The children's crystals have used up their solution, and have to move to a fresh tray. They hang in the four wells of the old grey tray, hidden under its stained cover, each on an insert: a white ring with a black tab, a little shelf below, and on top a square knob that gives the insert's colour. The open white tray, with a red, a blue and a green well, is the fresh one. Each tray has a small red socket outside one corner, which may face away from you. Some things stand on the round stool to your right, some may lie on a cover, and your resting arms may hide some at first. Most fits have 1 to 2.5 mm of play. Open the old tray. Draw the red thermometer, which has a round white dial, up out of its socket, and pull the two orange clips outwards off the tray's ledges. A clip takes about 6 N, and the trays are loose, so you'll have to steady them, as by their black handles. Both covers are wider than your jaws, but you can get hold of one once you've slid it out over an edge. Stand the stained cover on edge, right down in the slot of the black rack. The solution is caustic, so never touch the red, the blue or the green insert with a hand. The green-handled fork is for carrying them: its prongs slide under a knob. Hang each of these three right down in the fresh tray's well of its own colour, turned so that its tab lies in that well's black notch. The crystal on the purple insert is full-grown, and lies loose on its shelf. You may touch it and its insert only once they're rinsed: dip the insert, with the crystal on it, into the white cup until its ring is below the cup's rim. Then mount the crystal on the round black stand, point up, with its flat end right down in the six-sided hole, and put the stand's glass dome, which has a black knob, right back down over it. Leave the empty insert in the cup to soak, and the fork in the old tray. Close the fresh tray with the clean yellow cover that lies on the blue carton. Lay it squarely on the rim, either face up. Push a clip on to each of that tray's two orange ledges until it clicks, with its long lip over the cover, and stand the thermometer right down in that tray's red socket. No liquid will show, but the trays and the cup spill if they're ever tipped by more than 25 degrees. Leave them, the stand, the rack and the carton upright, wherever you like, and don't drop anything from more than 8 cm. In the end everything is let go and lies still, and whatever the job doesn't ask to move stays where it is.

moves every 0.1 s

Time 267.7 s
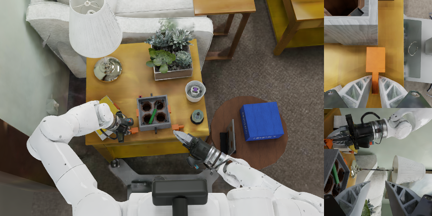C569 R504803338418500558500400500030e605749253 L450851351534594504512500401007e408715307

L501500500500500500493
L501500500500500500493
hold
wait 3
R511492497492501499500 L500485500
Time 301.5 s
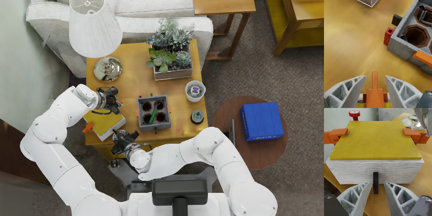C569 R436843347449558564578500562026e535749308 L439833382539587531563500422029e405710305

R511481486 L499459500
R509484489 L500465499
R505470492 L498457497
R503456494 L496447495
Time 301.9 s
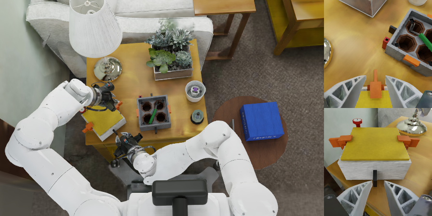C569 R441832342449558564578500562026e541744313 L437816380539587530563500422029e400700299

R501463496 L499461500
R503480496 L503483503
R505491495 L503499499
R502493494 L502500499
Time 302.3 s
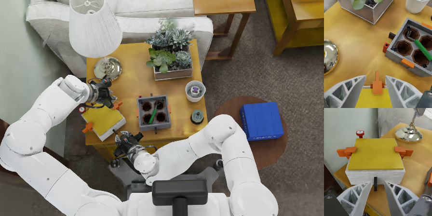C569 R443824340449557564578500562026e544739316 L436809381539586532563500422029e397695296

R502495495 L503500499
R501495495 L503500499
R501495496 L502500499
R500495496 L502500499
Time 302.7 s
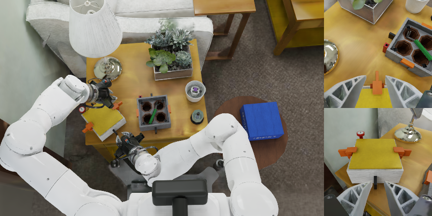C569 R444822339449558564578500562026e545738317 L436809381539586532563500422029e397695296

R500495496 L502500499
R499497497 L503500499
R499498499 L503500499
R498499499 L502499500
